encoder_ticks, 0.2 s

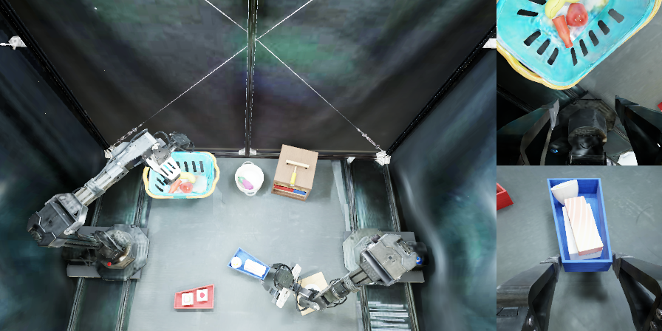R joints 35 17 44 -95 54 146, -72 -73 50, 45 75 -48, 86 -50 2, 52. L joints 47 -11 9 0 94 -3, 210 284 254, -2 2 -100, -66 -75 0, 62. Camera -222 7 1252, 43 -1 -90, 1 -100 2
2447,2239,2553,963,2668,3713,52,2588,1919,2147,2053,3116,2018,62

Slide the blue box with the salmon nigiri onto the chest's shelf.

2448,2227,2523,1097,2732,3674,11,2588,1919,2147,2053,3116,2018,62
